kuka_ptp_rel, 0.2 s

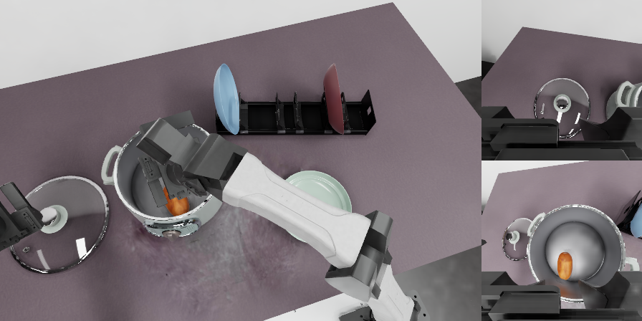R joints 43 129 132 -61 3 32, 379 65 172, 44 33 -84, 23 -94 -25, 71. L joints 12 91 78 -34 0 0, 402 388 171, 66 14 -73, 21 -98 0, 74. Camera 140 -1 776, 40 -13 -91, -30 -95 0

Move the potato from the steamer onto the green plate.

R: PTP_REL {A1 0.01, A2 3.53, A3 1.54, A4 0.62, A5 0.00, A6 -0.10}
R: GRIP(72.0)
L: GRIP(73.7)
